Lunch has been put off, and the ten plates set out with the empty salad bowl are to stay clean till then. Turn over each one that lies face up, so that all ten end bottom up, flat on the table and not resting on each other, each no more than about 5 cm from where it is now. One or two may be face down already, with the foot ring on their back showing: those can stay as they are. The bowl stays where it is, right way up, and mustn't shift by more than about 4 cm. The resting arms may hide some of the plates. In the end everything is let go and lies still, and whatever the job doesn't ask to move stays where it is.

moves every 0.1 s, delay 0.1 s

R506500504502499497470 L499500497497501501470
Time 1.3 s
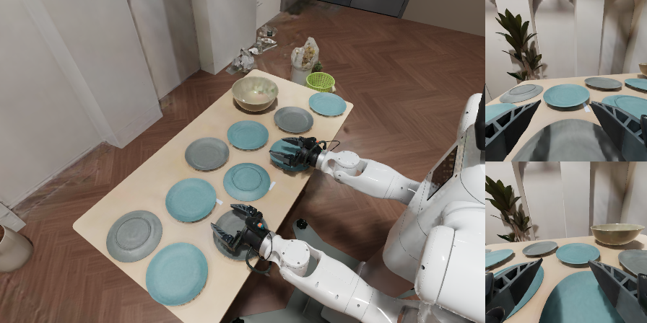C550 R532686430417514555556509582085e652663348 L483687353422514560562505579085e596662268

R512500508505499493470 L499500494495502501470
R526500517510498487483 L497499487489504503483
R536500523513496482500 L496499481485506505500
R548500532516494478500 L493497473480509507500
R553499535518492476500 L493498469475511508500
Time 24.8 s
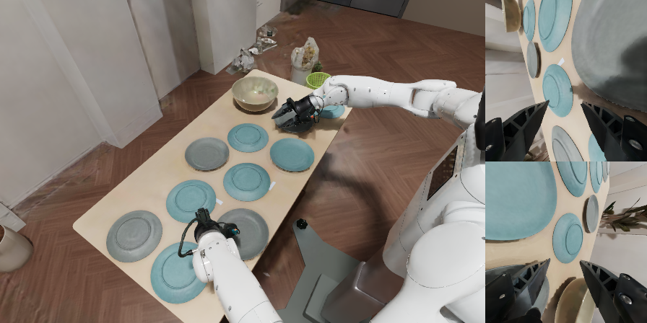C550 R538689465422563505437422504055e653624422 L468691349475565572521576439055e529626242

R544502489499519495500 L519493466498513500500
R544503489499521495500 L520498464497514500500
R552497497499537497500 L534496458498523499500
R560501489499540496500 L534501446495525500500
R547509493498534496500 L531509462496522500500
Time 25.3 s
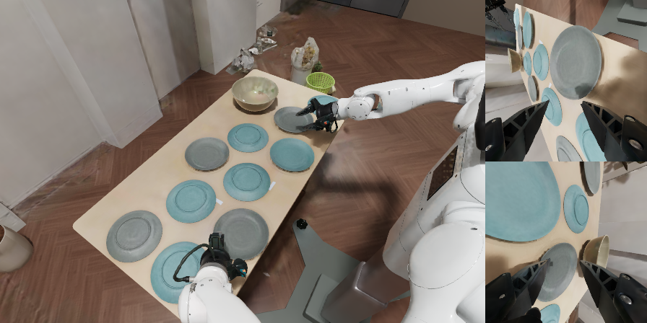C550 R564687463441567545448426541055e673610419 L483687327503567575497575433055e532611229

R530514499498528497500 L526514477496518500500
R510513505499516500500 L517514494498510500500
R496512505499504501500 L507511506
R499506508 L503507505
R499500504 L502503501
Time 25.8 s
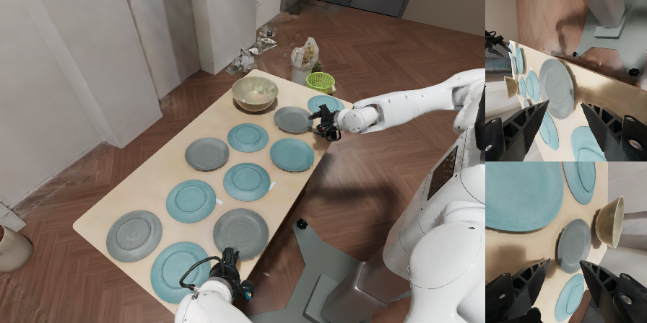C550 R574693464460570560462428558055e673615418 L492692321518569570482572433055e532610228

R500498503
R500499503
R500499503
R501499502
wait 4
R499503502500500500476 L500503501500500500475
R498507503500500500476 L500507503500500500475
R495515506500500500487 L502515507500500500487
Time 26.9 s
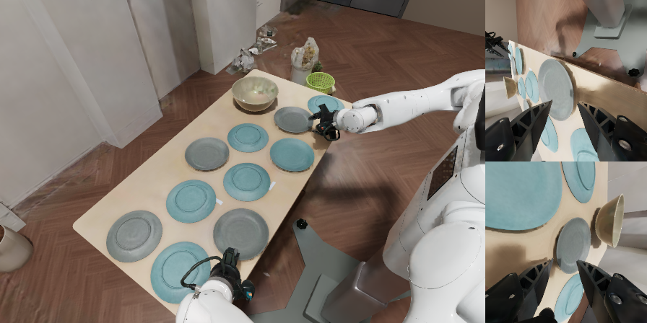C550 R574693465461569560462428558038e672617418 L492693321518570569482572433038e532611229

R492520508 L504519510
R491519509 L505518512
R490516509 L505516512
R491509508 L504510510
R493503506 L502504509
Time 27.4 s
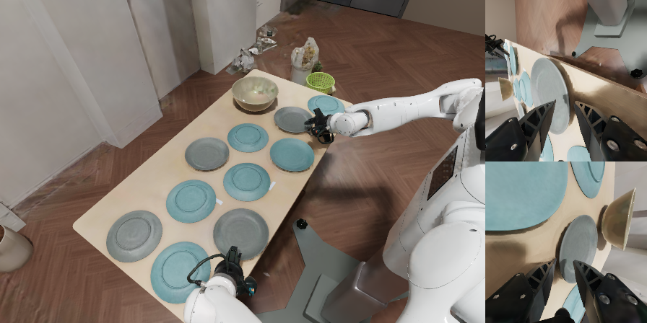C550 R571702470461569560462428558031e668623417 L494701326518570569482572433031e532617232

R495500503 L500501505e496498503
R497500501 L499500503e496497502
L498499500
L498498500
hold
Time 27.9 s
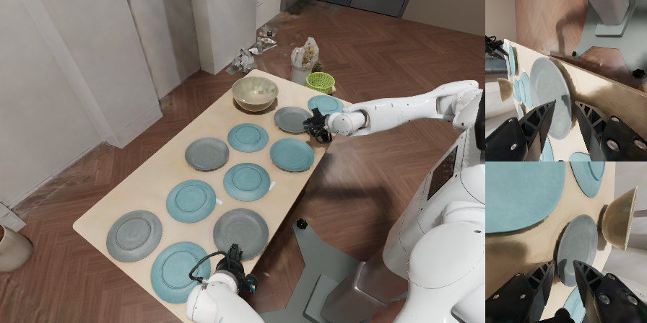C550 R570702471461569561462428558031e667624417 L495702327518570569482572433031e531617233

hold
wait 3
R500500500500500500469 L500500500500500500469
R500500500500500500469 L500500500500500500469
R500499500500500500484 L500500500500500500484
hold
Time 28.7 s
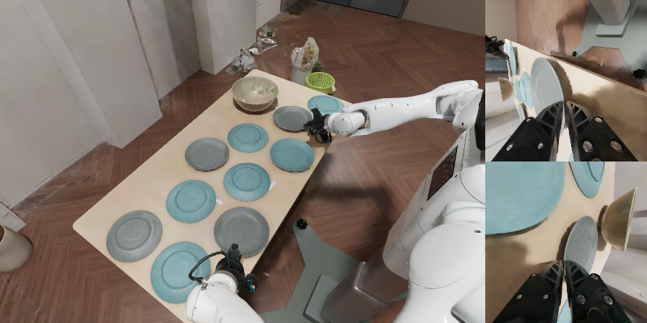C550 R569702471461569560462428558005e667624417 L495702327518569570482572433005e531617233

hold
hold
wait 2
R500494500 L500493500501499499496
R500487500501500501496 L500485500502499498496
R497482498502507513497 L505481498506490486497
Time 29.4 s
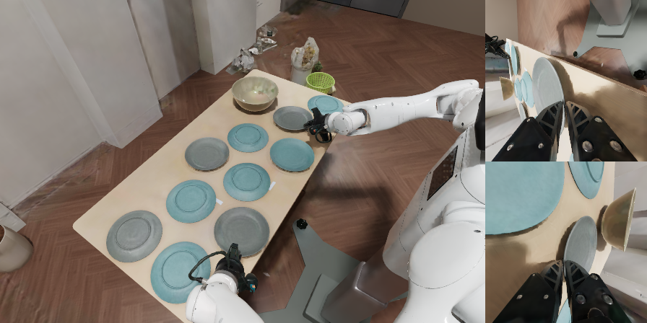C550 R569701471460569560462428558004e667625416 L495700327519569570483573434004e531616232

R496482495501514523500 L510481496509481474498
R496487489495518533500 L514483495508478465498
R494488486491521541500 L517483495506477460498
R498486488487521543498 L515480497504479460498
R497484487483518545498 L514479498503482460498
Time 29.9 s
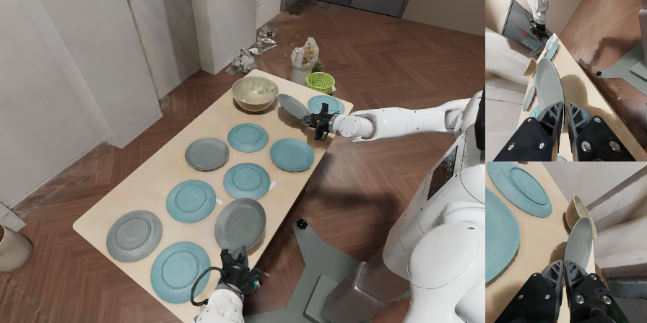C550 R564688469446545571524428565003e673634406 L500689326522546586548571449003e533611228

R500477493481516546498 L511475501503484459498
R502477494479513545498e506529450 L510474502503485458498
R505477499476512543498e502526452 L507472503500485453498
R506480500471511543498 L505472503497486448498
R507481507468510541498 L500472507493487446498
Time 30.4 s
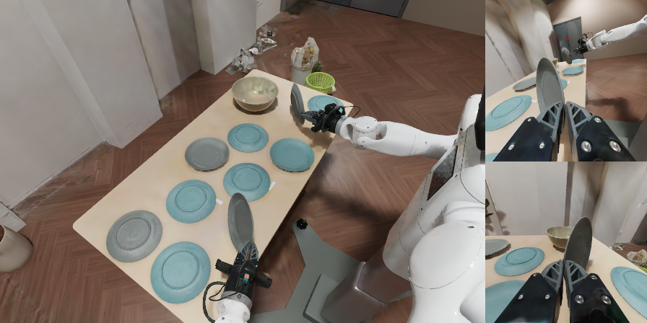C550 R562674466434523572575512565003e676649382 L506676327524524594597498476003e533607227

R508484510466508539498 L497477509490488448498
R509487516465509537498 L492482513489488450498
R510493519464508536498 L489487514488489450498
R509496521466508534498 L486492515489489451498
R510500522467508532498e466516486 L483496515489489453498
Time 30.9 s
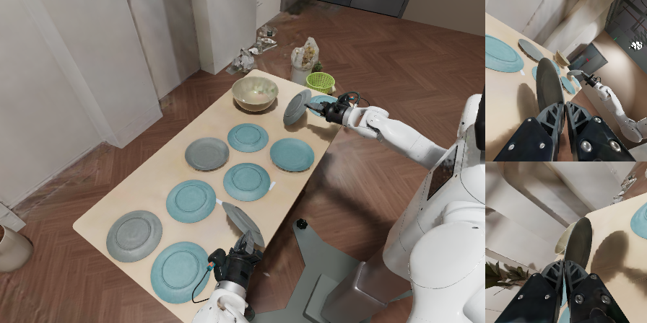C550 R566669472428522566545587520003e668657370 L502669332525522594551414506003e532607228

R508505519472506526498e469513491 L485503514491491462498
R506509517477506520498 L487507512493493470498
R503512511487504511498 L492511508496495482498
R501513505496501504498 L495512505499498494498e500515507
R500508501 L499508502
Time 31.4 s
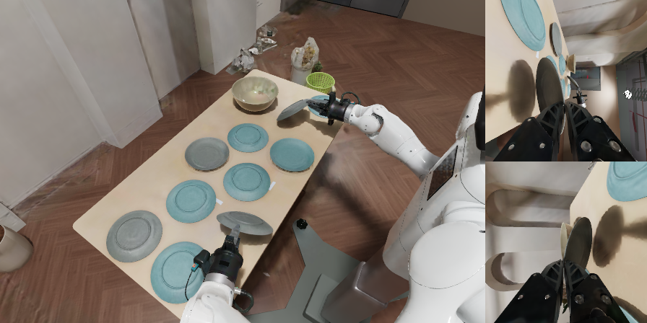C550 R568674479426521564516598487003e658662367 L497674336525521594506402521003e530614232

R500503501 L500503501
L500502500
hold
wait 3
R502500498500500500540 L500500498500500500540
R504499497500500500540 L499499496500500500540
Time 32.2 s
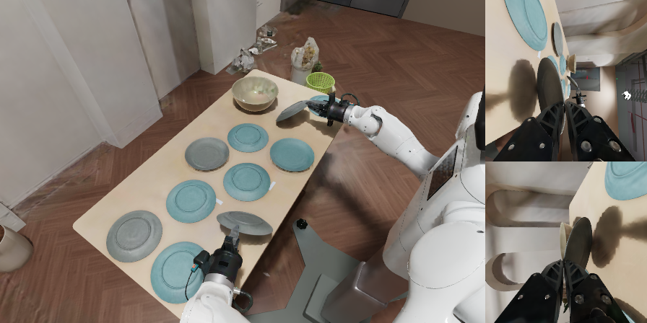C550 R568674479426521564516598487008e658662367 L497674336525521594506402520008e530616233

R508505493497500497540 L497503491497500500540
R512512490495500494522 L495509486493500502521
R513522489490500488508 L495520484485499504508
R513530489485501483500 L495527485478500506500
R507531495486500483500 L498531493478500506500
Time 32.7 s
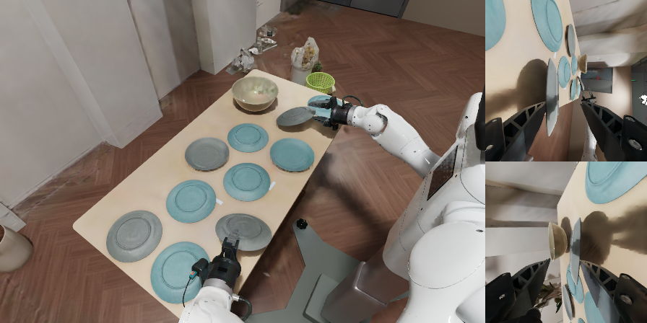C550 R574684474432543559532590471055e659661368 L495684329523543587511410542055e530614232

R499533500487499484500 L499532500480500506500
R497529504491500488500 L502529504486501504500
R496522505494500493500 L502522508492501502500
R498517503497500496500 L501516505496500501500
R499510502 L500509503
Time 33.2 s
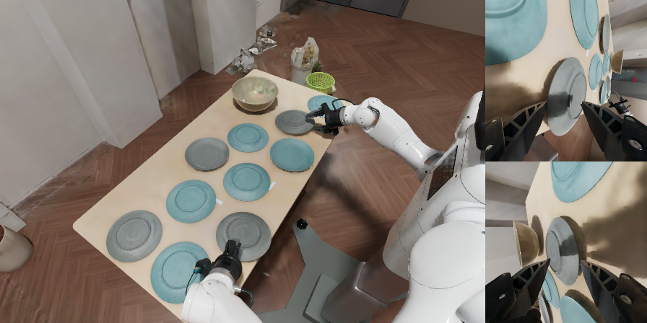C550 R574698474441563550548577459055e657661374 L495698329520564574517424562055e529615233

R500504501 L499504501
hold
hold
L500498501
L500498501
hold
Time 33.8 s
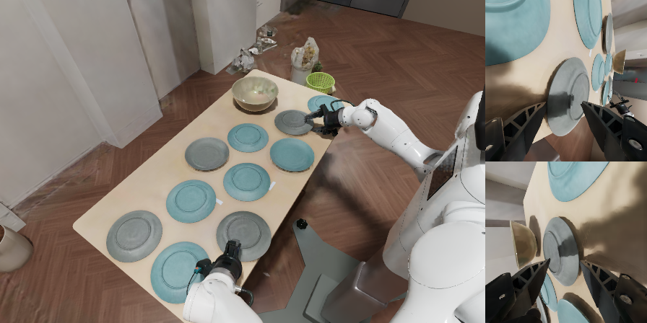C550 R573700474442564550549577458055e657661375 L495700329520565574517424563055e529615234

hold
R503500498 L498498493
R506500495 L496497486
R511497490 L492488473499499500500
R515494486 L489477467499498500500
R519488482 L484476504498490501500
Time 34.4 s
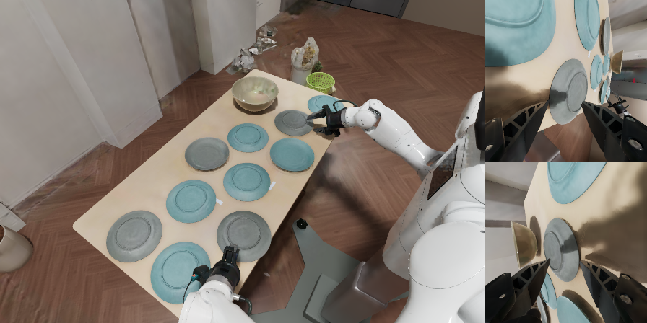C550 R577698472442563551548577459055e660660371 L493694321519564574515423562055e529613232

R522484478 L483481544498482501500
R519483469499495499500 L491484567500484500500
R515485460498491498500 L492489569500487500500
R510489456499489497500 L492491571500488500500
R505492453499488497500 L492492571500489500500
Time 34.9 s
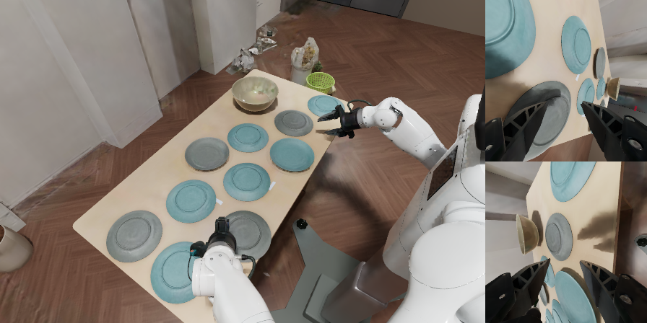C550 R584689456437565543554576463055e670657362 L485690349495568573495427568055e527618240

R501496451498488498500 L492492572501490500500
R499498452499489498500 L491493571500489500500
R497501454499489497500 L491496570499488500500
R495502455498488497500 L491497571500488500500e498527566
R492505462498489498500 L491500568500488500500e503523568
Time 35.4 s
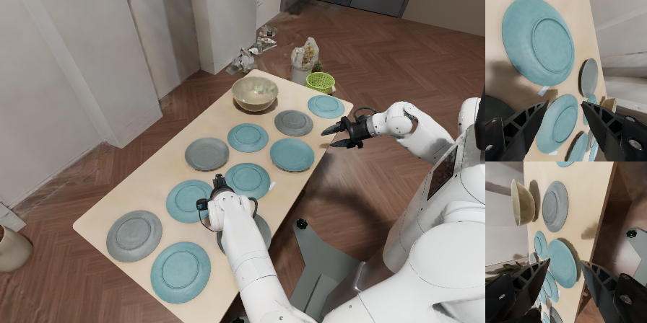C550 R582687432432568528563573474055e677653355 L479688384479569569481428566055e522631266

R490508469499490498500 L491502566500487499500
R489510481500494499500 L491505554499491499500
R488511491500497499500 L493508544499495499500
R491510496 L491509527500496500500
R493505500 L495508517
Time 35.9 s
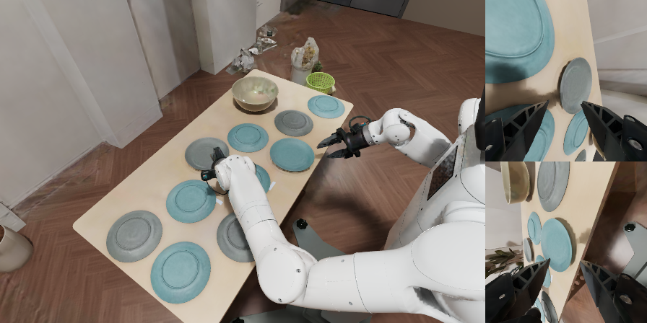C550 R577692424431570521567572480055e678653354 L475691408470569565471428563055e524636292

R496502501 L496506506
L499502502
hold
hold
hold
R499504501500500500476 L500504502499500500475
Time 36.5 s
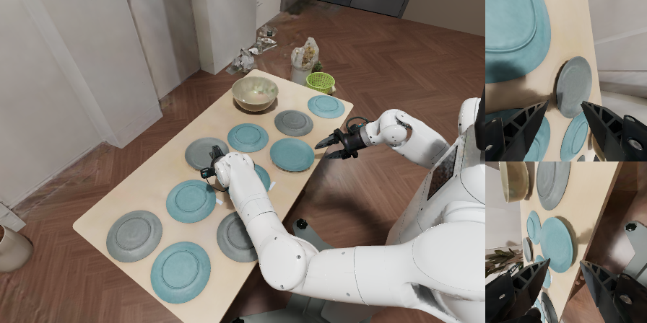C550 R576692424431570521567572480055e677654355 L474693411469569565470428562055e525635298

R497508501500500500476 L499507503500500500475
R493514503500500500487 L495513506500501500487
R490519504 L490519507
R488519504 L490517510
R487517504 L491515510
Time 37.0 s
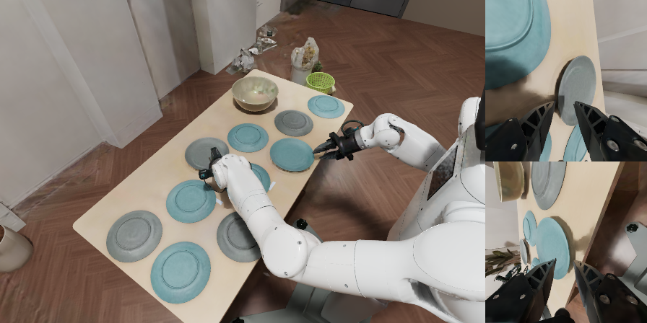C550 R572700426432570521567572480031e674655356 L471699414470569565471428563031e527634305

R489509504 L494508509
R491503503 L495504506
R495500501 L497500504
hold
hold
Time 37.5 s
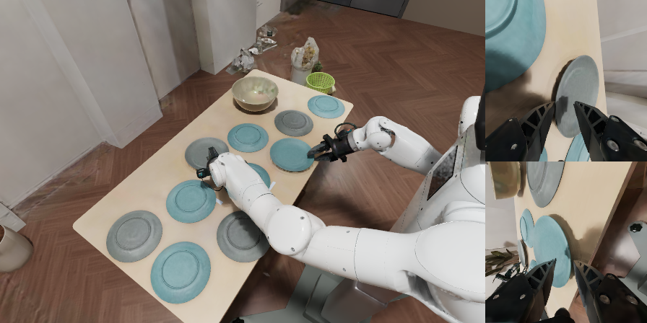C550 R569702427431570521567572480031e671657358 L469701417470570565470428563031e530631312

hold
hold
R500500500500500500469 L501500500500500500469
R500500500500500500469 L500500500500500500469
R500500500500500500484 L500501500500500500484
L500501499
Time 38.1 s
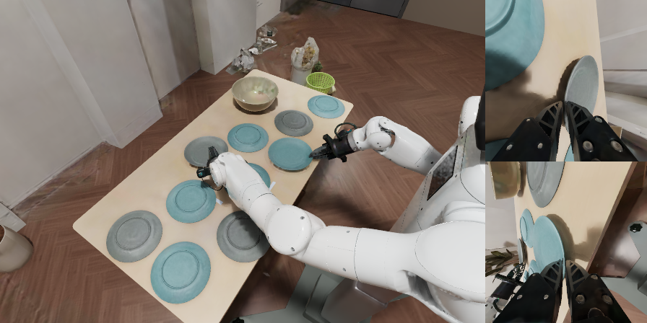C550 R569702427431570521567572480004e671657358 L469701417470569565471428563005e530631312

L500501499
L500501499
L500502498
L500502498
R500494500500499501497 L500495498500500501496
R500487500 L499488498501500501496
R502482504512493505497 L494482498503509513496
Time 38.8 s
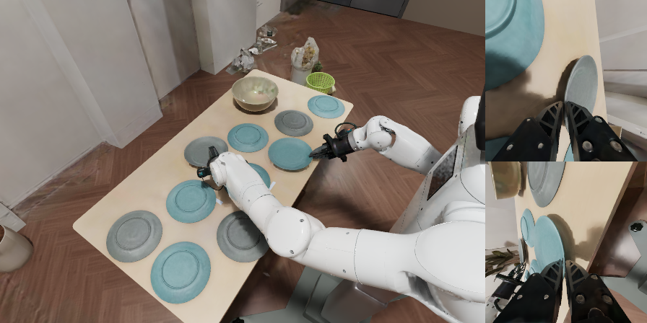C550 R569701427431569521566572480004e673656358 L469700417469569565471428563004e529631310

R503480508523487508497 L490480496505517525497
R507484508531482505498 L488481493502522535498
R507483510539479503498 L487479495500525542498
R507481508544480500498 L487474498497525546498
R506479507547481498498 L485470498495522547498
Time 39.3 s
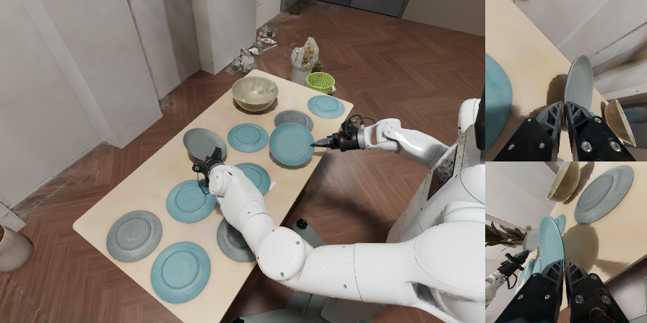C550 R569689433417546532556572540003e683649360 L463690415461547579538429560003e523632298

R503475503548483495498 L489466501494520548498e492491490
R502475502549486493498 L491466502493517549498e493491492
R498474497548488490498 L496468504490515547498
R497476495548490486498 L499471506486514548498
R492478492547490482498 L502473510483514548498
